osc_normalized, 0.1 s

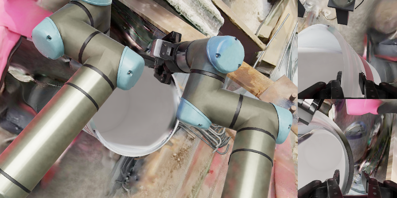R 588 198 410, 13 59 -80, 89 29 36, 44. L 442 313 381, -28 -3 -96, -17 99 2, 34. Camera 189 -23 1242, 32 19 -93, 52 -85 0

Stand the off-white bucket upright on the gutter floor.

[0.000, 0.000, 0.000, 0.000, 0.000, 0.000, 0.00, 0.002, 0.011, 0.000, 0.000, 0.000, 0.000, 1.00]
